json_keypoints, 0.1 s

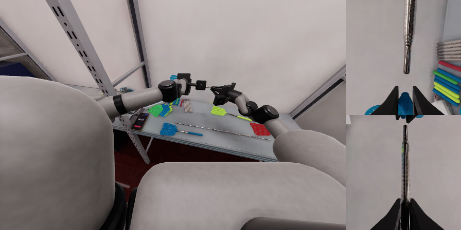R 533 -153 252, 77 63 -7, 11 -2 99, 9. L 573 -21 250, 78 -40 -48, -50 7 -86, 14. Base. Camera 64 62 530, 70 1 -72, 0 -100 -1
{"right": {"points": [440.4, -228.6, 261.3, 531.5, -152.7, 238.2, 534.6, -153.2, 266.8]}, "left": {"points": [479.7, 26.9, 308.0, 565.1, -19.7, 235.9, 581.8, -21.9, 265.0]}, "base": [0.0, 0.0, 0.000]}

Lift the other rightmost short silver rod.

{"right": {"points": [440.8, -225.7, 260.5, 532.2, -149.6, 241.4, 534.4, -149.9, 261.3]}, "left": {"points": [479.4, 25.7, 308.8, 568.3, -21.5, 242.7, 578.2, -22.8, 260.0]}, "base": [0.1, 0.0, 0.001]}
